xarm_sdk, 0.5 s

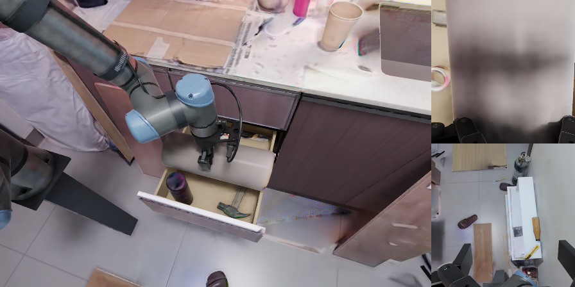R 264 -330 1011, 47 -1 -88, -1 -100 0, 88. L 470 505 225, 8 0 -100, 6 -100 0, 65. Camera 610 197 898, -19 46 -87, 95 30 -5
right.set_servo_cartesian([263.5, -330.0, 1011.1, 179.9, -27.8, -0.5])
right.set_gripper_position(850)
left.set_servo_cartesian([470.2, 505.0, 224.9, 179.8, -4.6, 3.7])
left.set_gripper_position(634)

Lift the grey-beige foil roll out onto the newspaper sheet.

left.set_servo_cartesian([463.9, 520.2, 266.3, 179.9, -4.8, 3.7])
left.set_gripper_position(252)
